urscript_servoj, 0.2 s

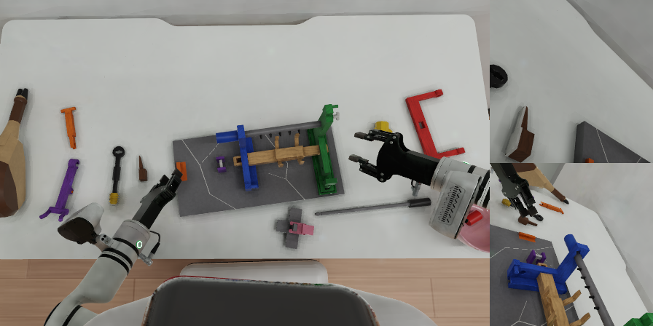R joints -4 84 -103 -76 122 58 -137, 321 -204 178, 46 75 -48, 82 -16 55, 39. L joints 31 -106 130 92 177 -3 -241, 285 173 82, 77 -30 -55, 18 -74 65, 36. Camera 145 3 861, 22 1 -98, -2 -100 -2
servoj([-0.0658, 1.4689, -1.7997, -1.3204, 2.1360, 1.0156, -2.3954]) # right
rq_move(87) # right
servoj([0.5345, -1.8531, 2.2774, 1.6015, 3.0969, -0.0466, -4.2103]) # left
rq_move(100) # left

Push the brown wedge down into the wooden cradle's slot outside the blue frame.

rq_move(82) # right
servoj([0.5628, -1.8461, 2.2546, 1.5911, 3.0970, -0.0417, -4.0498]) # left
rq_move(99) # left
